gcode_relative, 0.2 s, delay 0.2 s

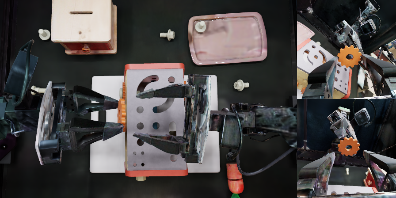R 21 20 286, 2 98 18, 97 -7 25, 61. L 23 63 295, 12 -98 -14, -70 -18 69, 49. Camera 1 4 698, 12 1 -99, 0 -100 -1

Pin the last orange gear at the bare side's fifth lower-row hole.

T1 G91 G1 X0.2 Y3.6 Z1.1 A0.0 B0.0 C0.0 S61.2
T2 G91 G1 X0.0 Y0.0 Z0.0 A0.0 B0.0 C0.0 S6.2
